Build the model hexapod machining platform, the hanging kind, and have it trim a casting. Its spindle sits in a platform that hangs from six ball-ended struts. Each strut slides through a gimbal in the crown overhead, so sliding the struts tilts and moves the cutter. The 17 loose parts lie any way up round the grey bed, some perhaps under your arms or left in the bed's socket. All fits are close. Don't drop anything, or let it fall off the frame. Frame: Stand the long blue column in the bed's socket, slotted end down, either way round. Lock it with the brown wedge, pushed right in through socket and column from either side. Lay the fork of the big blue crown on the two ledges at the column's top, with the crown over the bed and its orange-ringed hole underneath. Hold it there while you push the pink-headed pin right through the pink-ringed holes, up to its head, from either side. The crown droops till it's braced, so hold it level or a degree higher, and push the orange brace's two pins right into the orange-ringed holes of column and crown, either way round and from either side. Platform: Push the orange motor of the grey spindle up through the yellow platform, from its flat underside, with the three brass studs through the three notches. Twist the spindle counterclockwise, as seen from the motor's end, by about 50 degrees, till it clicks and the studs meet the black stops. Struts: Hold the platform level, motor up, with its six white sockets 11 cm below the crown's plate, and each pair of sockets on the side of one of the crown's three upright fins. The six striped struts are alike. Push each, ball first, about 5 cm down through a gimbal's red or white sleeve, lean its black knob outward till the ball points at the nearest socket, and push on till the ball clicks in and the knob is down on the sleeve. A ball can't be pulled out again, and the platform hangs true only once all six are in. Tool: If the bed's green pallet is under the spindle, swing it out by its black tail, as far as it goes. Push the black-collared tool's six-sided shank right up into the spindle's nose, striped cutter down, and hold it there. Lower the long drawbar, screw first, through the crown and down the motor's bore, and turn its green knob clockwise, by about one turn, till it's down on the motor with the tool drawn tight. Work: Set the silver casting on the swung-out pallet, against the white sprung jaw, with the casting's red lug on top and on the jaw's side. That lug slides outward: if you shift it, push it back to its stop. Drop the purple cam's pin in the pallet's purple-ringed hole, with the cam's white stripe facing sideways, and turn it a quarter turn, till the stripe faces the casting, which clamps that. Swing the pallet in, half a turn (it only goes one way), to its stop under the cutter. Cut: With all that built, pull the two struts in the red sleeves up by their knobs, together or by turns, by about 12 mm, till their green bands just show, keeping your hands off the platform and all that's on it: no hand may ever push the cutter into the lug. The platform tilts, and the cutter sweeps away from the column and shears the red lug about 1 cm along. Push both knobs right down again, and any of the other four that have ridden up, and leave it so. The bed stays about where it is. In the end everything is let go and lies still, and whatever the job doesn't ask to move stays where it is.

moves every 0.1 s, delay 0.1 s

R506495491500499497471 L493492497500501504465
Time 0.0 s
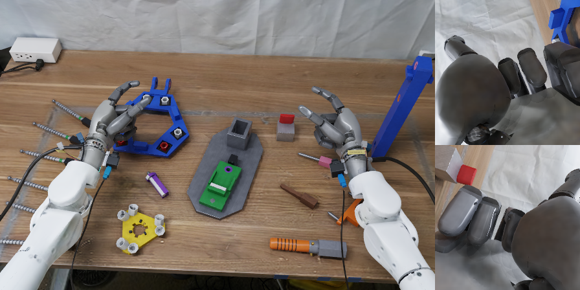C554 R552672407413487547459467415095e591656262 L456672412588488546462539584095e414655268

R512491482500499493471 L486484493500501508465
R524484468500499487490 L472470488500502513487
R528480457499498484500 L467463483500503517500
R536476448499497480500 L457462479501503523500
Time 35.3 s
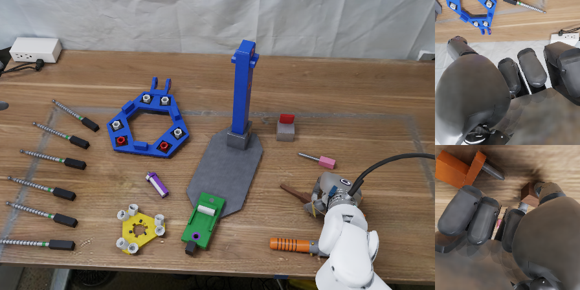C554 R557713365479597516439500421015e597655250 L392639382550581530463488592088e380620244

hold
R499491500
R499482500
R496473513501497500490
R495468524501494500490
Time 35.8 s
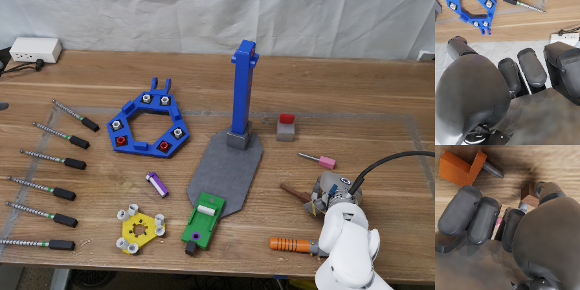C554 R556709365479597515440499420015e598654253 L392639382550581530463488592088e380620244

R491477542502490500490
R489487556502488499490e495495534
R490494561501487499490e491494538
R489493562501487500490
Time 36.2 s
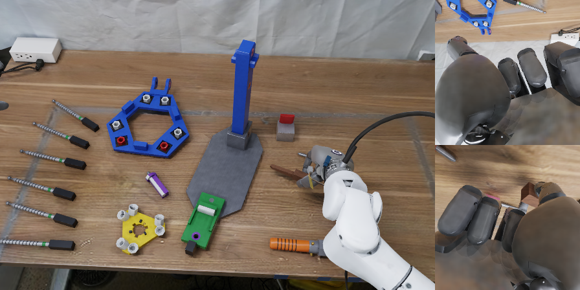C554 R551705382477597511454499411015e599651264 L392639382550581530463488592088e380620244

R492492554502490500490
R492491546502492500490
R488494530501495500490
R486495520
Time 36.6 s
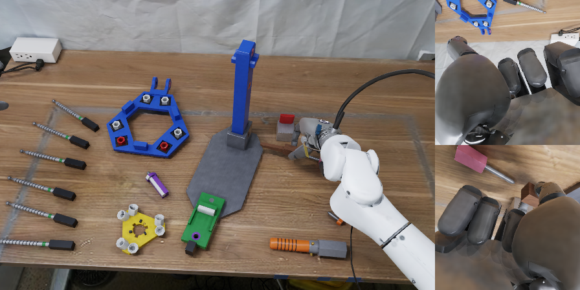C554 R548704399476597509465500406015e595648276 L392639382550581530463488592088e380620244

R487496511
R490497506
R496498504
R498498503
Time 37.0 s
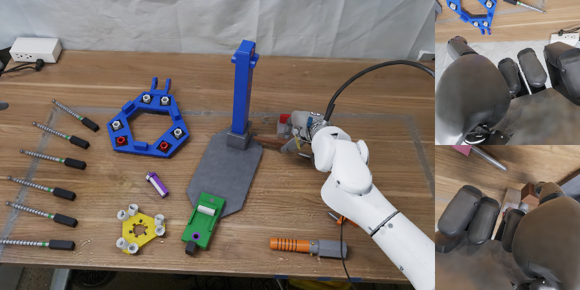C554 R543704402476597509466500406015e592648280 L392639382550581530463488592088e380620244

R500498502
R501498502
R501498501
R501498501
R501499501
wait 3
R497499502
R494499503499501501490
R495499501
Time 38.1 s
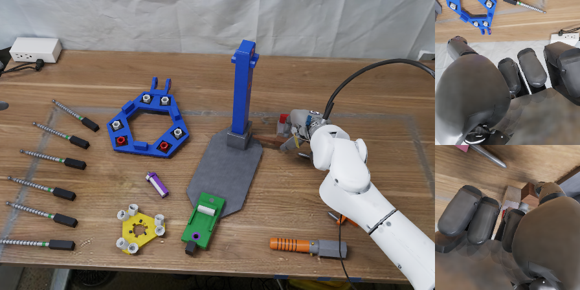C554 R543703403476597509465500406015e592648281 L392639382550581530463488592088e380620244

R496500500
R497501500499501500490
R494501500
R492501501
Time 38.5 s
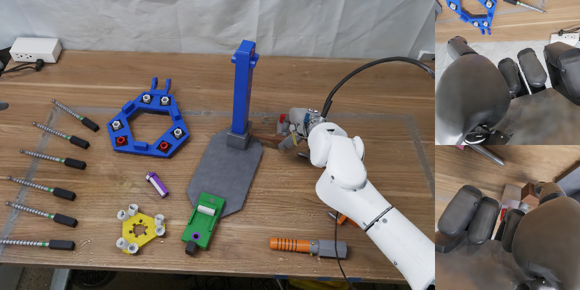C554 R542703403475597509464499407015e590648282 L392639382550581530463488592088e380620244

R491502501
R492502502
R491501501
R491500501
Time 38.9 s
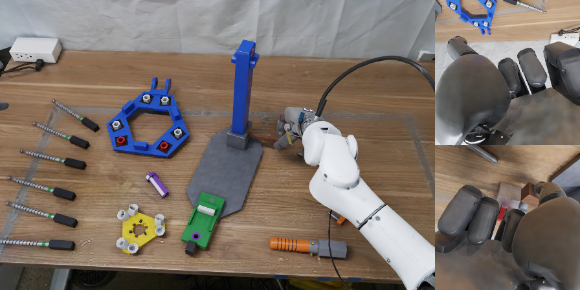C554 R539703404475597508464499407015e588648283 L392639382550581530463488592088e380620244

R491500501
R491501501
R492501501
R492501501
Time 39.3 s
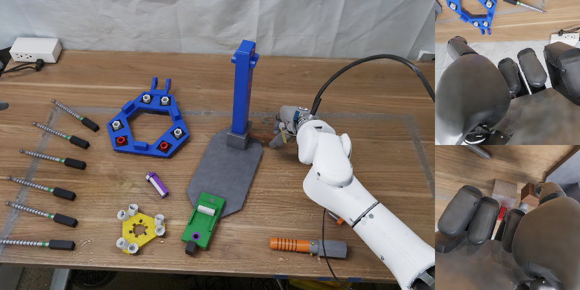C554 R537703405475597509464499407015e587648284 L392639382550581530463488592088e380620244

R491501502
R491501502
R491501502
R491501501500499501490
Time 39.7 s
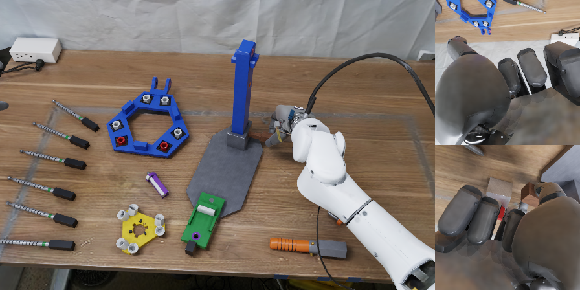C554 R534703406475597508464499407015e585648286 L392639382550581530463488592088e380620244

R491500501
R491500502
R490500502
R490500502
